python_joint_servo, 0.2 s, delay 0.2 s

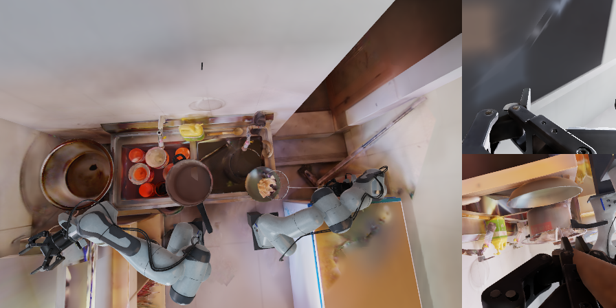R joints -55 41 -25 -92 33 59 -160, 212 -635 174, 13 93 -35, -96 20 19, 11. L joints 66 -36 -7 -139 112 113 -110, 78 767 674, -52 81 29, -83 -56 7, 87. Camera 267 -11 1568, 16 -5 -99, -11 -99 3
right.servo_j([-0.960, 0.714, -0.429, -1.605, 0.572, 1.038, -2.790])
right.gripper.move(0.011)
left.servo_j([1.156, -0.621, -0.121, -2.426, 1.946, 1.970, -1.923])
left.gripper.move(0.087)

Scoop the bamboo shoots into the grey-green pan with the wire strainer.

right.servo_j([-1.107, 0.865, -0.302, -1.352, 0.545, 0.942, -2.745])
right.gripper.move(0.000)
left.gripper.move(0.088)
